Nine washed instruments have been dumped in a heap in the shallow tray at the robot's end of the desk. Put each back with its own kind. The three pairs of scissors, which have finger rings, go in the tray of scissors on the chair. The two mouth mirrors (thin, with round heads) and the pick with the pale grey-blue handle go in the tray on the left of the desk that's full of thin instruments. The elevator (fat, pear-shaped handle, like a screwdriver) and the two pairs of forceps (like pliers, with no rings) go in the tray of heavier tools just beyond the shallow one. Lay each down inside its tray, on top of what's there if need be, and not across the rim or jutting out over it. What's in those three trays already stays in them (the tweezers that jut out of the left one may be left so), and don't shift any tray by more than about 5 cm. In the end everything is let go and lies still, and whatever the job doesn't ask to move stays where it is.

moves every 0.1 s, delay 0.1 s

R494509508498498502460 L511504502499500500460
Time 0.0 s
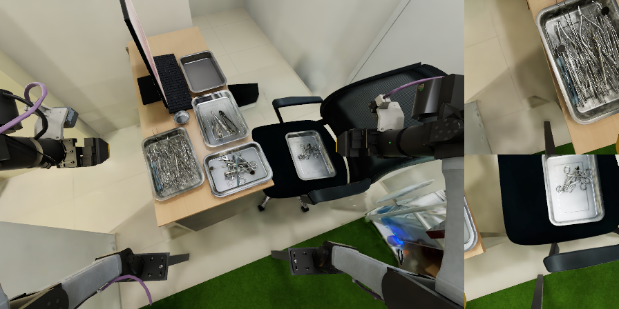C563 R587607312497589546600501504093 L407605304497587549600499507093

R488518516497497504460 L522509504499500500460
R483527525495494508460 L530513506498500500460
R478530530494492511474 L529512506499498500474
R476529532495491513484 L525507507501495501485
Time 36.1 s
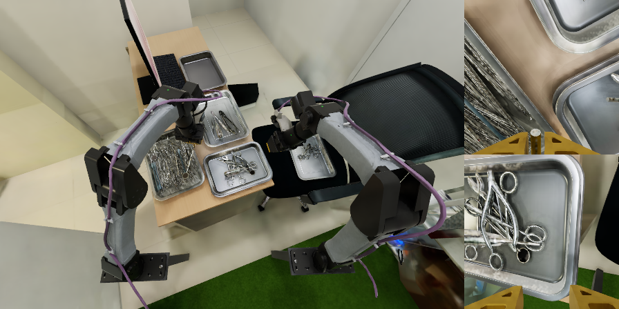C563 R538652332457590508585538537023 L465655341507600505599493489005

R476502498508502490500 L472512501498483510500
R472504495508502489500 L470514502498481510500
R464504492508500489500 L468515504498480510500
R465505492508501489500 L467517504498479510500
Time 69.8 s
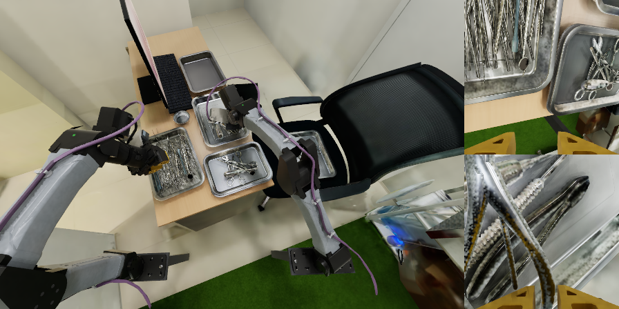C563 R501667380486582555505445583009 L446638310540589523576454546021

R494505524513500499500
R495504522511501499500
R496501520510501499500
R497500520510502499500
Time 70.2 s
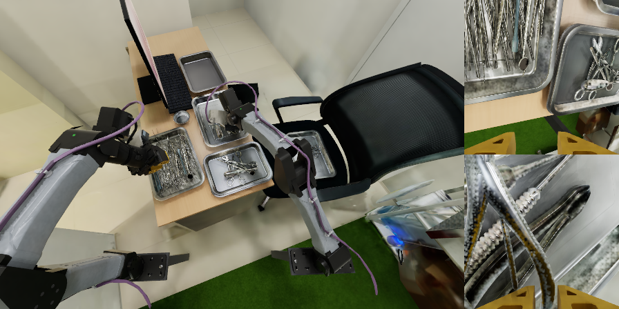C563 R499672383486581557503443582009 L446638310540589523576454546021

R497496520510502500500
R497494520510502500500
R498497519509502500500
R499498517508502500500
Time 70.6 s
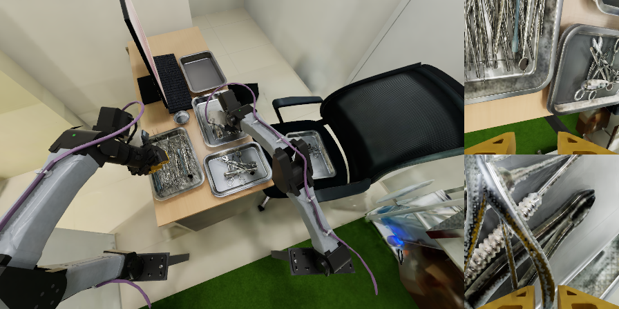C563 R498673384486580558502441581009 L446638310540589523576454546021

R500498515508502500514
R500498513507502499513
R500498512507502499509
R501498511506502499500
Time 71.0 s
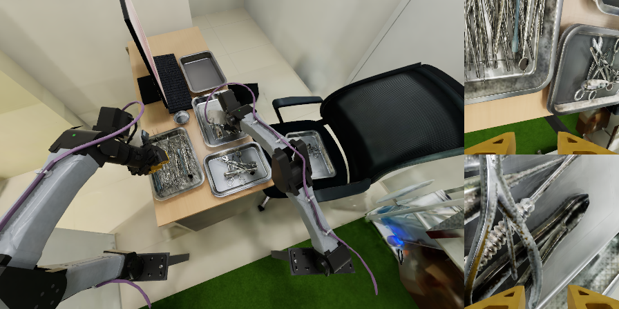C563 R498674385485579559503440580021 L446638310540589523576454546021

R501496512507503499500
R501495511506502499500
R500495508505502500500
R501495506503501500500
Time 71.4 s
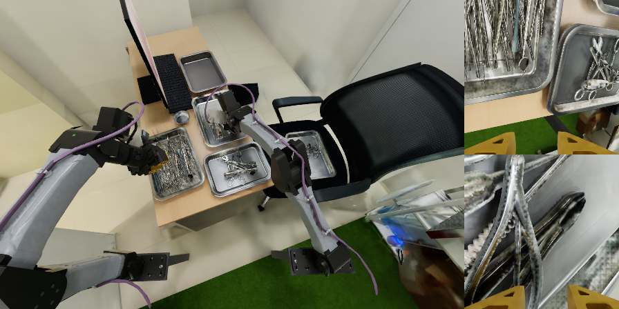C563 R498674387487577563503437578021 L446638310540589523576454546021

R500496503
hold
hold
hold
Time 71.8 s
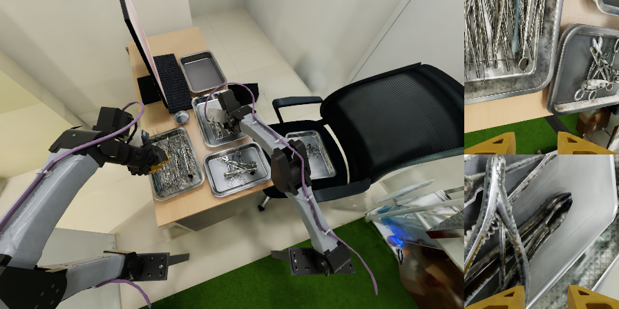C563 R498673388487576564504436576021 L446638310540589523576454546021

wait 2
R500501499
R500501499
R500502498
R500502498
R500502498
R500502498
R500502498
R500502499
R501502499
R501502499
R500502498
R500502498
R500502498
R501502499
R500502499
R500502499
R500502498
R501493496 L510504500503507501526
R502485492 L520508500506513502526
R505472487498502503500 L525511500508518504513
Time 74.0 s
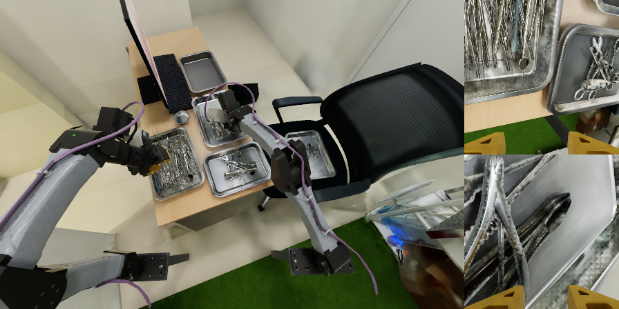C563 R498673388487576564504436577021 L446639310540589522577454545040

R507457482497503506500 L525513502510521504500
R505442484499504508500 L518510506510518504500
R509433484498507513500 L516510508511518505500
R513432481496509517500 L517512508512519505500
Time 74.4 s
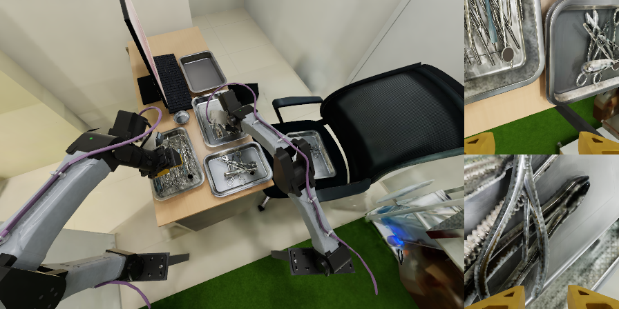C563 R501668383488579560506440580021 L455641309542589519585454526046

R513445480495508517500 L515512507510517505500
R522452479493511518500 L515512508511519505500
R527457477491512520500 L517512509513521505500
R531462474488514522500 L520513508514524505500
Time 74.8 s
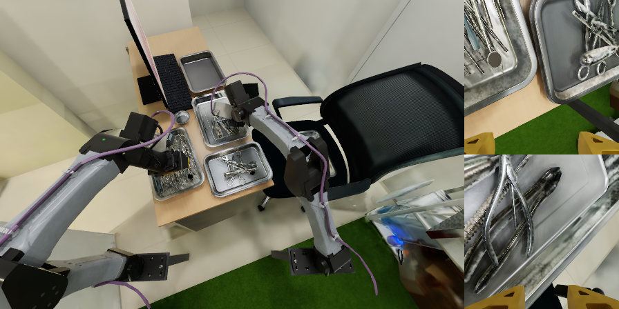C563 R506660378484581556519447583021 L459643309543589518589455510046

R532461475488514523500 L522513507515526506500
R531463476488515524500 L521513508515526506500
R530467475488515523500 L521513508515527505500
R528471474487514523500 L520513508515526505500
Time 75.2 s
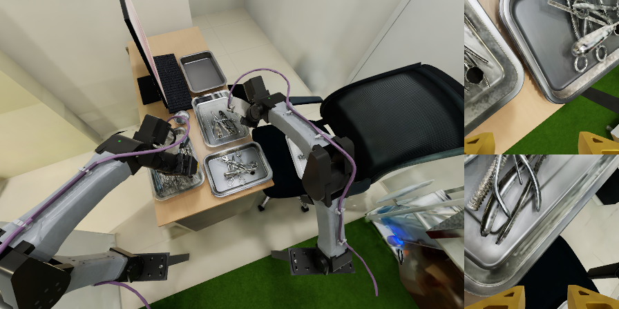C563 R518656372478585547539463584021 L466646309543589516590459484046

R527473474487514522500 L521513508516527505500
R526473473486514522500 L522513507516527505500
R526472473486514521500 L522513507516527504500
R527472472485514521500 L521513507516527504500
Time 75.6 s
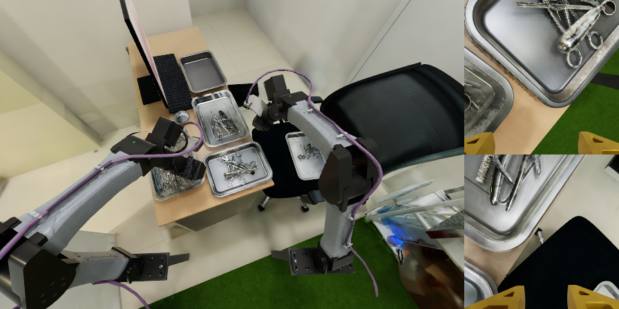C563 R530655366470587539557484581021 L472649309544588515584465458046

R527472471485514520500 L522513507516526504500
R528473469484514520500 L523513507516527504500
R528474468483514519500 L524513507517527504500
R529475467482513519500 L524512508517527503500
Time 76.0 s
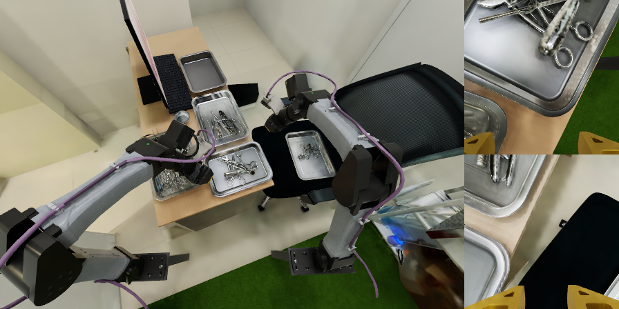C563 R541653361462587531570505571021 L478652309545588512571473435046

R529475465482513518500 L526511509517526503500
R528476464482512517500 L526510510517525502500
R524476465484510515500 L525508510516522501500
R518475467487508514500 L523503512515519500500
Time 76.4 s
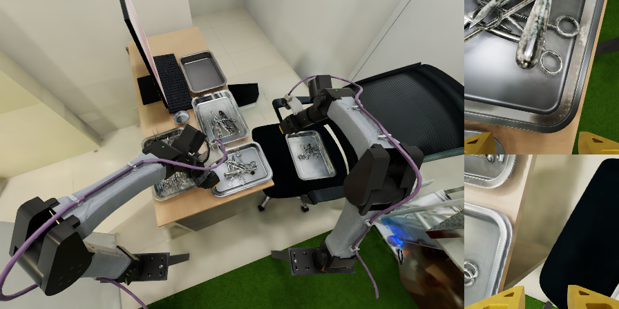C563 R554651355455587522578526557021 L485657308545589510554482418046

R509476473491505511500 L518500513513514500500
R506475476493504509500 L518499513512512499500
R504476478494503508500 L518499513511510499500
R505476480495503508500 L518499512510510499500
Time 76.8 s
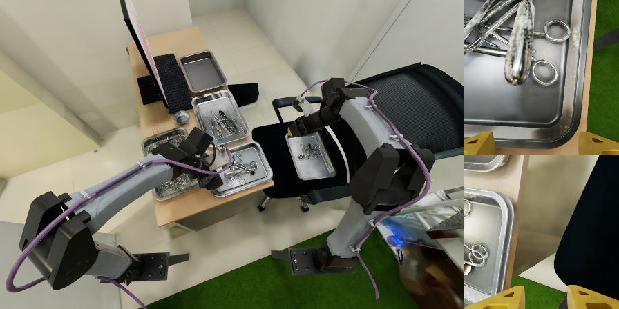C563 R560651350451585516579536549021 L488659308545589510542488410046

R505475482497503507500 L517499512510509499500
R504475484498503507500 L516498512509508499500
R502475485499502506500 L515498512509507498500
R502475485499502506500 L516498512509507498500
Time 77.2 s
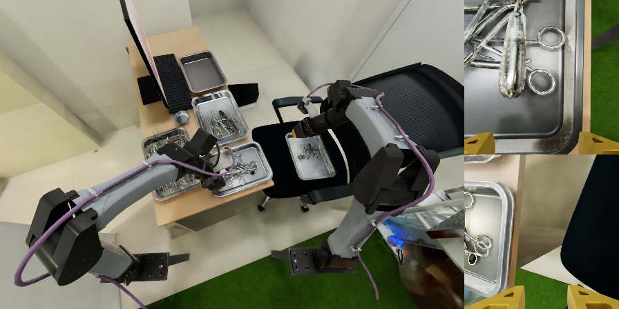C563 R564651348449585513580542543021 L491660308545589509535492407046

R502475485499501506500 L515498511509507498500
R500475486500501505500 L514498510508506499500
R498475488501500505500 L512497511507504498500
R495475490502499505500 L510496511507503498500
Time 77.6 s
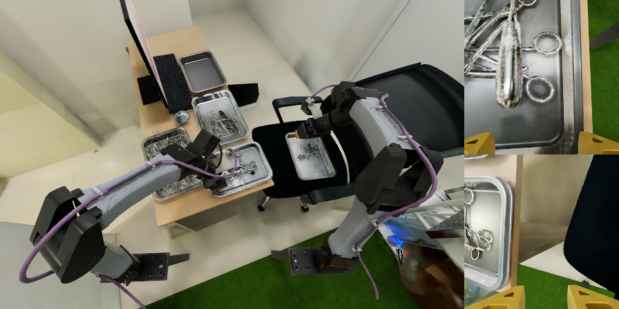C563 R566651346448584512580544540021 L493660308546589509532493405046

R495475491503499504500 L509496511507502498500
R495475492503499504500 L509496511506502498500
R496475492503500504500 L509496510506502498500
R496478493503500504500 L508497509505502499500
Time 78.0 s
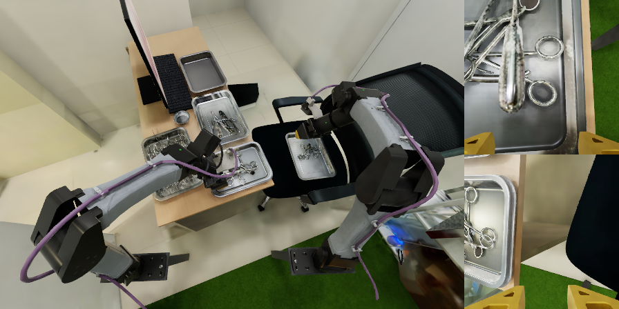C563 R565648345446584512579545541021 L494660309546588511531496405046

R498485496502500503500 L505498506504502499500
R498495498 L503498504
hold
R500503501
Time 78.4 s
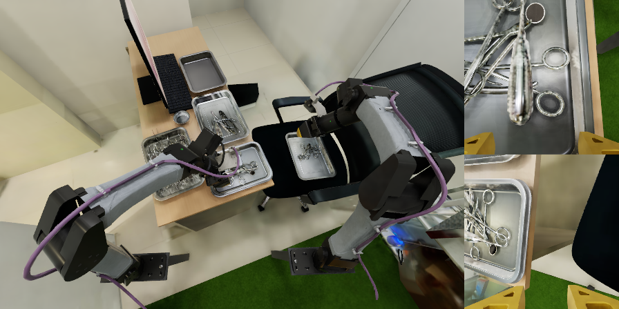C563 R564644344444582514578546542021 L495659311547587513529499404046

R500503501
R500503501
R501503501
R500503501
R500503501
R501503501
R501503501
R500503501
R500503501
R500503501
R500503501
R500502501
R500502501
R500502501
R500502501
R500502501 L503511504
L507520508
L507519508
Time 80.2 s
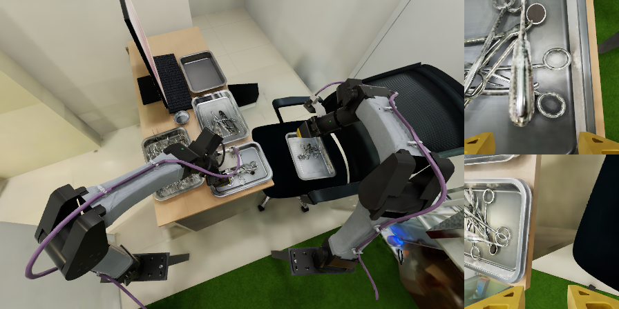C563 R564644344444582513578547542021 L496661311547587513529499404046

L508518509
L509513510502500498500
L510514511502500498500
L508513508
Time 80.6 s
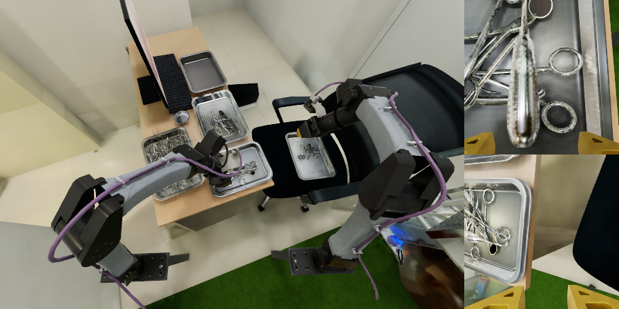C563 R564644344444582513578547542021 L497668313546588511529497404046

L508509508502500498500
L508505507503500497500
L507505506503500498500
L507507506
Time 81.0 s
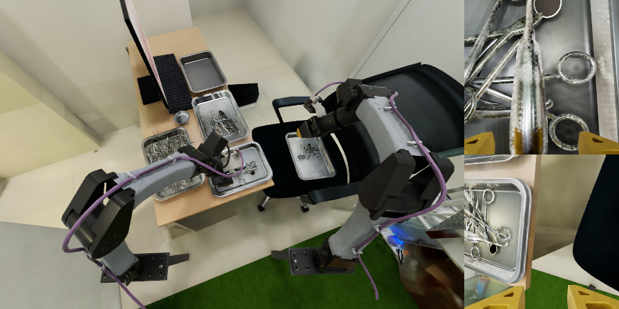C563 R564644344444582513578547542021 L499672315546588512529498404046

L505506503
L505506503
L505506504
L505506503
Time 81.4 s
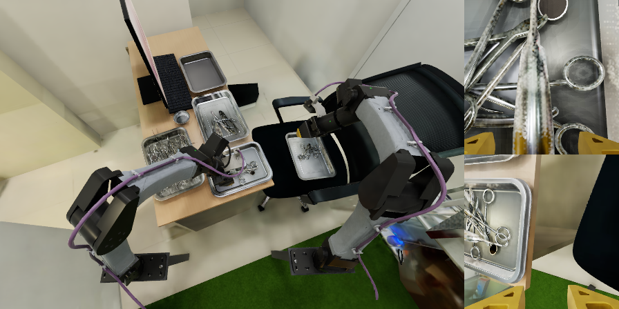C563 R564644344444582513578547542021 L499674316546588512529498404046

L504504502
L504501502
L504500501
L503500501
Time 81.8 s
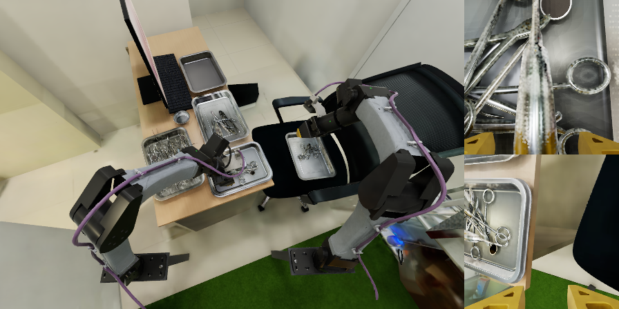C563 R564644344444582513578547542021 L499675317546588512529498404046

L503500501
L502500501
hold
hold
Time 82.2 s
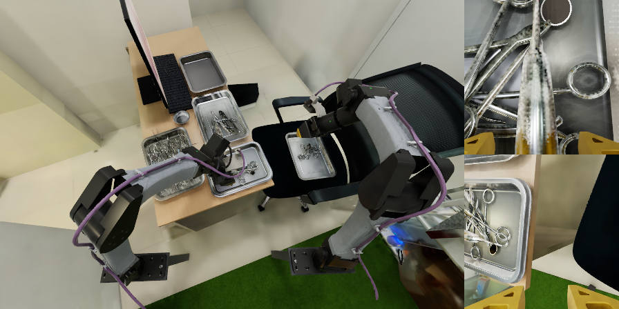C563 R564644344444582513578547542021 L500674317547587513529499404046

hold
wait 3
L500501499499500500495
L500501499499500500495
L500501499499500500495
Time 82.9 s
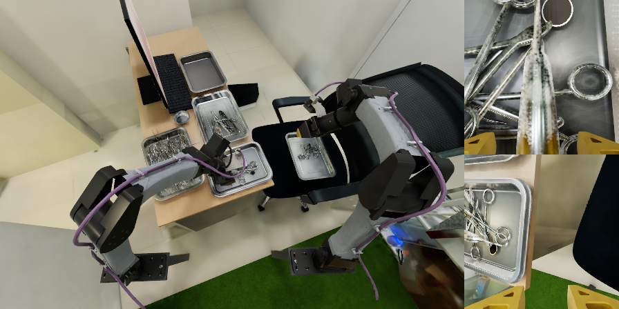C563 R564644344444582513578547542021 L500675317547587513529499404043

L500500499499500500495
L500499499499500500495
L500499499499500500495
L500499499500500500495
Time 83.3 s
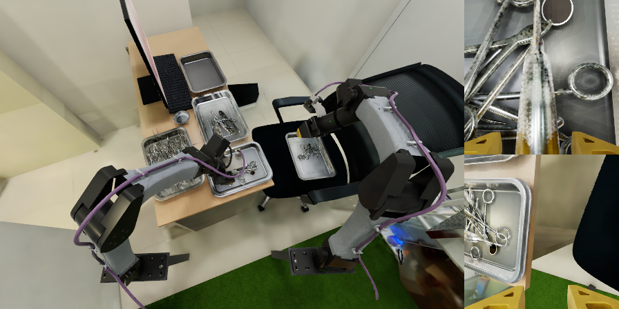C563 R564644344444582513578547542021 L500675317547587513529499404037

L500499499500500500495
L500499499500500500495
L500499499500500500495
L500499499500500500495
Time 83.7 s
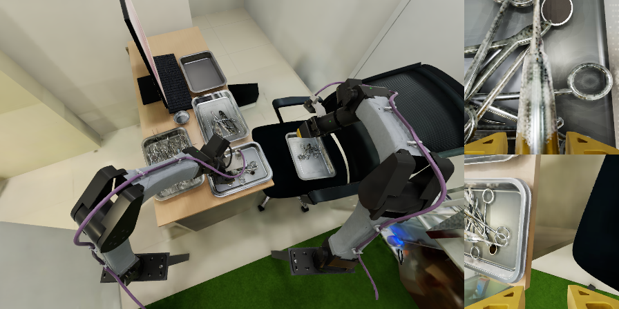C563 R564644344444582513578547542021 L500675317547587513529499404030

L500499499500499500495
L500499500500499500495
L499499500500499500495
L499499500500500500495
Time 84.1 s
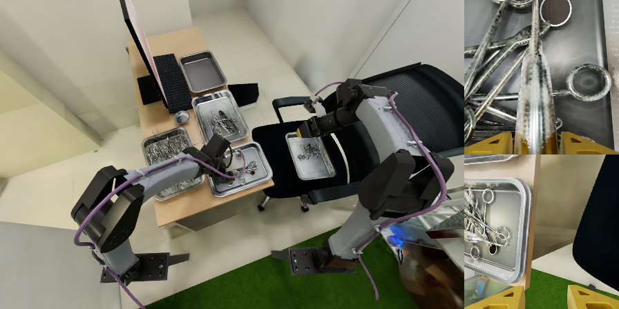C563 R564644344444582513578547542021 L501675317547587513529499404024

L499499500500500500495
L499499500500500500495
L499493500500500500507
L499486500
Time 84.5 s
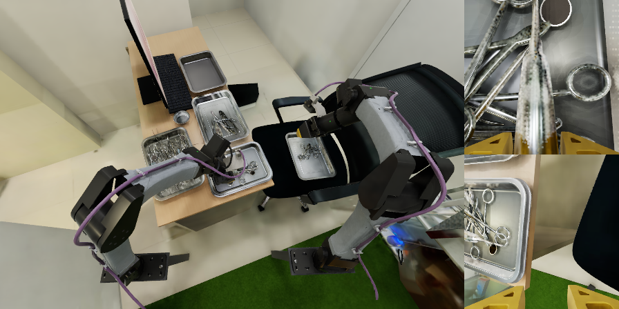C563 R564644344444582513578547542021 L501675317547587513529499404024

L499473501
L498460501
L497443503
L493430503
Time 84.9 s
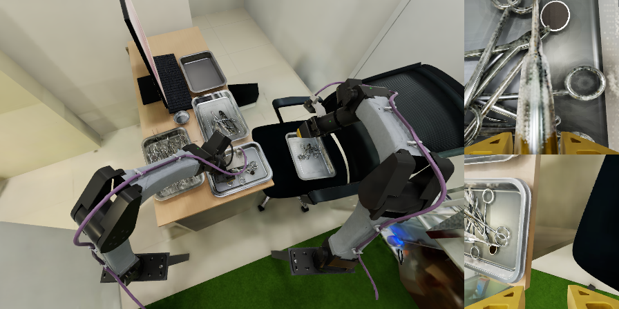C563 R564644344444582513578547542021 L501670317546588512529498404024

L491428503
L489432500
L487456497
L486476494
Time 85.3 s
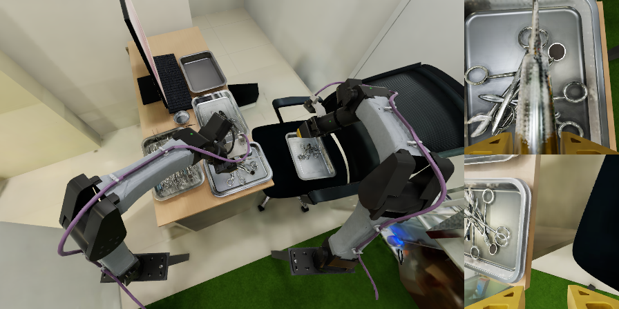C563 R564644344444582513578547542021 L502650320548587515530500404024

L487488493
L490489495
L493488498
L494487499
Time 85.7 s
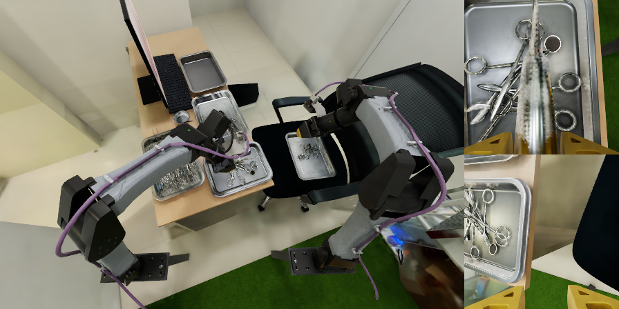C563 R564644344444582513578547542021 L500651318546588512530497405024

L495486500502501498500
L498488500502501498500
L501493499
L502498499
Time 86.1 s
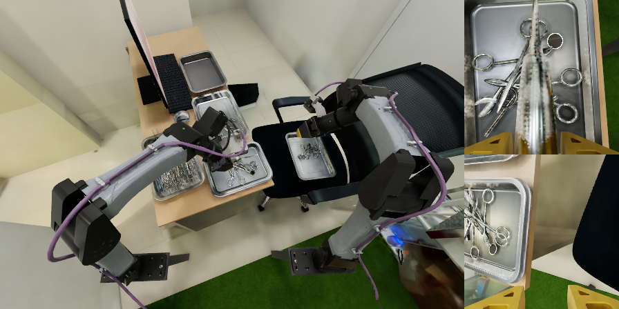C563 R564644344444582513578547542021 L498647318546588514529499404024

L502500499
L502500500
L502500500
hold
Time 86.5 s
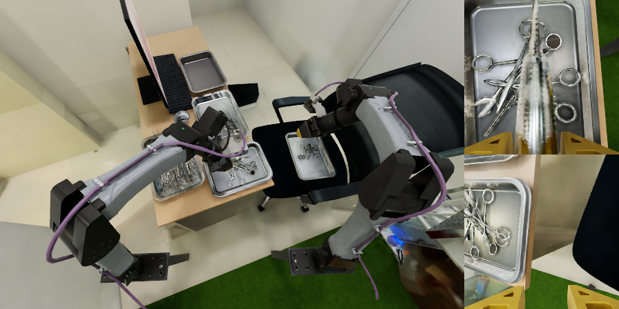C563 R564644344444582513578547542021 L499647318547588513529499404024

hold
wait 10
R490504497501495497500 L495504514500496500500
R480508494503489495500 L490506529500493501500
R481508494503490496500 L490507528499493501500
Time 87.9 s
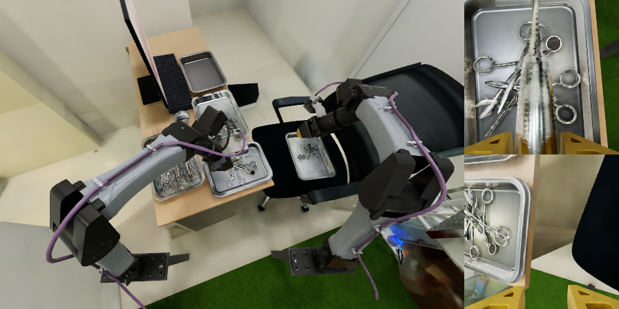C563 R563645343445583513578545543021 L498645321548587515530500405024

R479510493503487496500 L487514533498490503500
R482511491503487495500 L485519532497487504500
R481513491504485494500 L482520539497484505500
R484512491503487495500 L483519531497486505500
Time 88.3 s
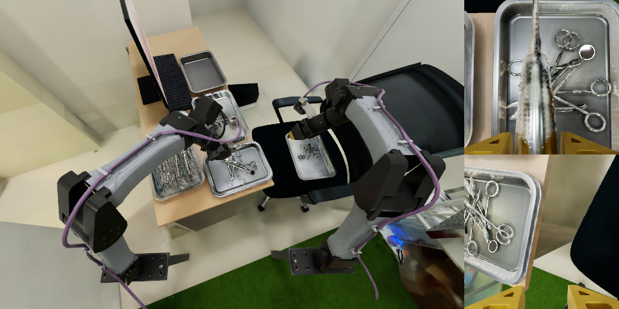C563 R557646343447584509575541552021 L496646330547586519537500407024

R484512491503486495500 L481519534498484506500
R484512491504484494500 L480519535498482506500
R482514491504483494500 L479520540498480506500
R480515490503481494500 L475522543498477506500
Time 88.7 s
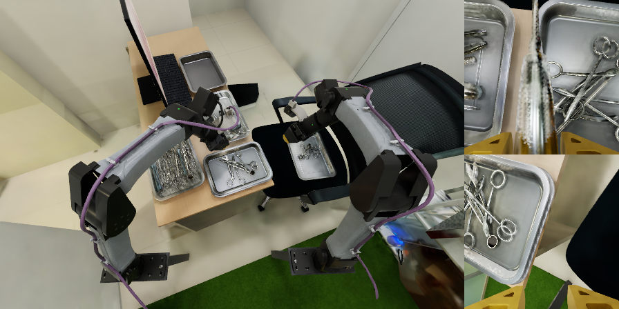C563 R551647341450587506568535565021 L492647342543586527551501414024

R480517490502480494500 L473523544499476505500
R483516491502481494500 L475522539499477505500
R483513492503481495500 L476522541500477504500
R483509492504480495500 L477520545501477503500
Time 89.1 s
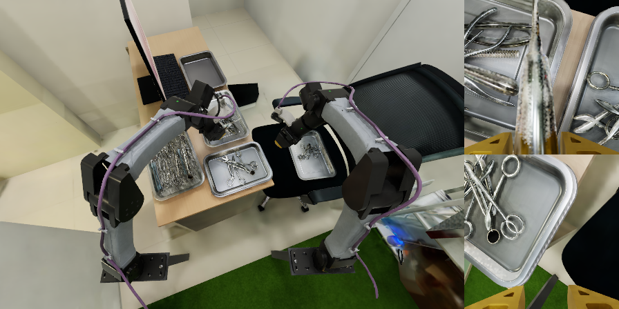C563 R545652339454589499557530577021 L487650353536587534566502425024

R484506493504481496500 L478520544502478503500
R483507492503481496500 L478524545502477503500
R484508491502481496500 L478528546502477502500
R484509489501481496500 L479530548503477501500
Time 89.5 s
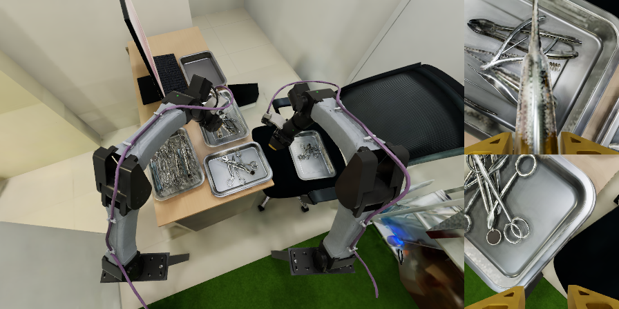C563 R539654339457590496543524587021 L483653365530586541579502438024

R483509487500480496500 L480536546504478501500
R483509486499480496500 L482539545505479501500
R483508486499480496500 L486540545506480500500
R481509484498479496500 L490539540506483500500
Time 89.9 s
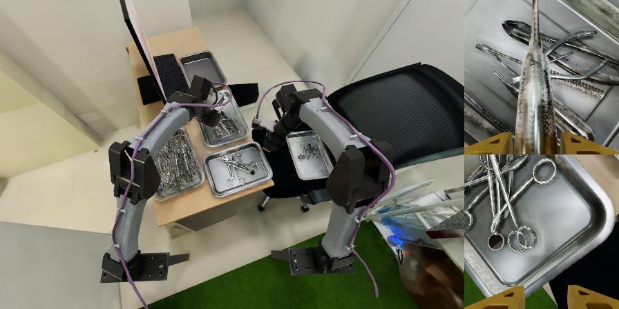C563 R533656339460591492530521593021 L480661374525586545587501450024

R481510483498479496500 L491536534506487501500
R483510483498480496500 L491532528506489501500
R490507484497485496500 L492523523505491502500
R493506486497488497500 L492518520505493502500
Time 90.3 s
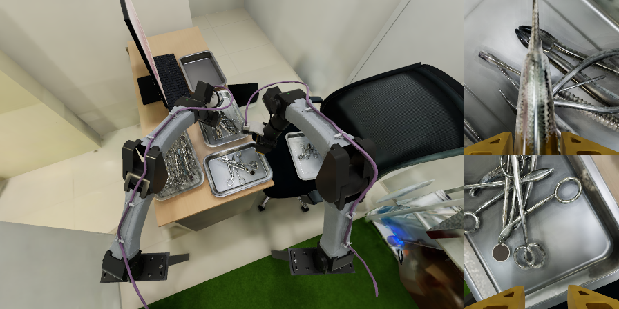C563 R525659337465593486511519598021 L480671381522585548591501458024

R494505487497490497500 L492514518505494502500
R493505487497490497500 L491515515504494502500
R492506486496491497500 L491517515504494502500
R493505486496491498500 L491518514503494502500
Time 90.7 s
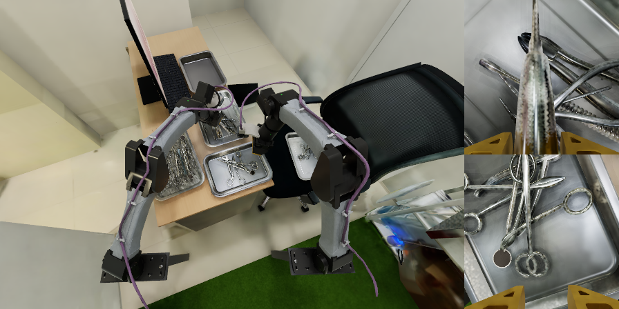C563 R522660336466593485505518598021 L480671382522584550591501458024

R494505487496492498500 L491518514503494503500
R495504487496492498500 L491518514503495503500
R495504487496493498500 L491517513503495503500
R497503487496494497500 L490516512503495503514
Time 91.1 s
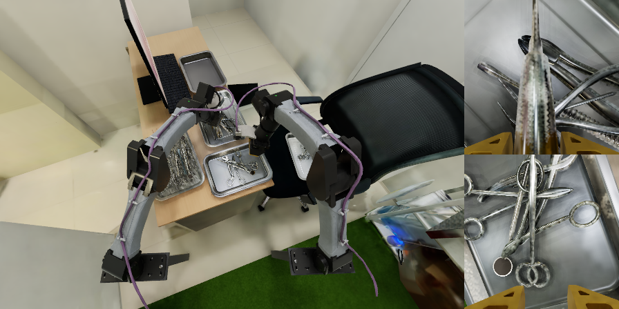C563 R520661336467593483499518598021 L480673383522584550591501459024

R499503488496495497500 L490516511503495503512
R501502489496496498500 L490515511503495503507
R503502489496497498500 L490516510502495503500
R503502489496497498500 L490516509502495503500
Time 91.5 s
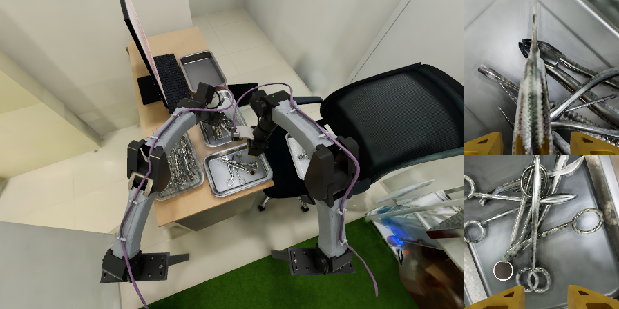C563 R518662335468593482497518598021 L480673384522583551591501459036

R503502489496498498500 L490516508501495503500
R502502490496498498500 L493512505501496502500
R502502492497498498500 L496507502
R501502494
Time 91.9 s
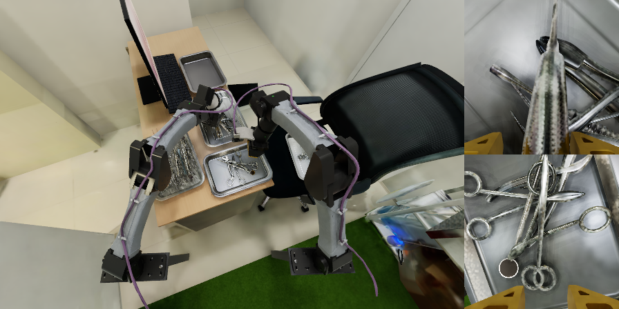C563 R519662334469593480496520598021 L478676386518583553593504463036

R501502497 L500502498
L500503497
L500502496
L501500497
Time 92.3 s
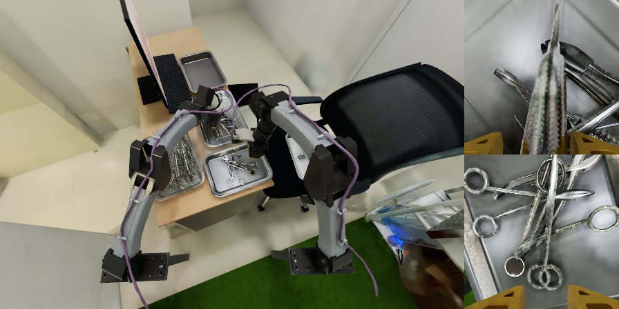C563 R519662333470593478495521598021 L478677387517582554593505464036

L501500497
L501499497
L501499497
L501499497
L501499497
L501499497
L500499497
L500499497
L500500497
L500500497
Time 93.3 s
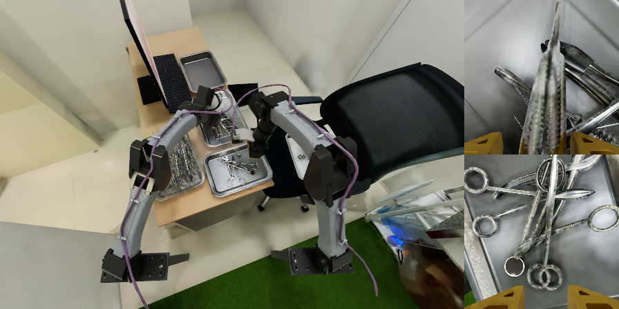C563 R519662333470593478495521598021 L478677387517582554593504464036

L501499497
L500499497
L500499498
L500499498
L500499498
L500499498
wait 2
R499511498500500498500 L499490497
R497522496500500496500 L498481495
R496527497501499496500 L497467491500500499500
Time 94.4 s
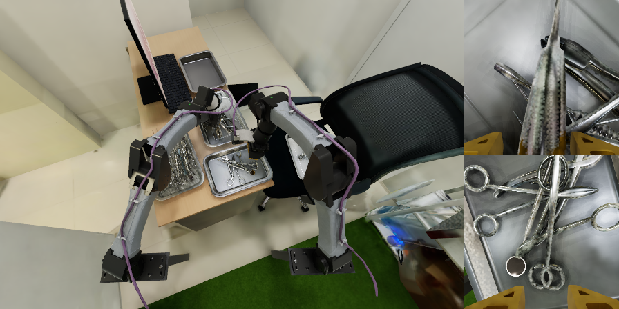C563 R520665331473593476495524597021 L477677385516584551593504464036

R494526501503499497500 L497452491501499497500
R494520505504500499500 L498448493503498496500
R495517507505501500500 L498443492504497493500
R495516507505501501500 L496445487504496491500
